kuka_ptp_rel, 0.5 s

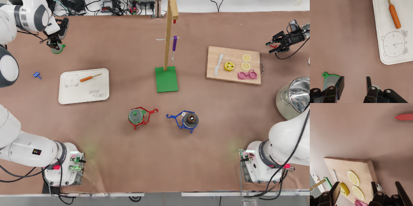R joints -26 55 -7 -69 44 89 -22, 635 -683 83, -5 76 -65, -38 -62 -69, 56. L joints -14 16 17 -113 4 129 95, 599 587 179, -1 12 -99, -100 8 2, 40. Camera -92 24 1045, 36 1 -93, 0 -100 -1

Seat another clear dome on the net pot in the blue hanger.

R: PTP_REL {A1 -0.70, A2 0.65, A3 -1.11, A4 0.79, A5 2.25, A6 0.72, A7 8.96}
L: PTP_REL {A1 7.82, A2 8.27, A3 -3.34, A4 10.28, A5 -3.00, A6 -2.02, A7 8.71}
L: GRIP(39.7)
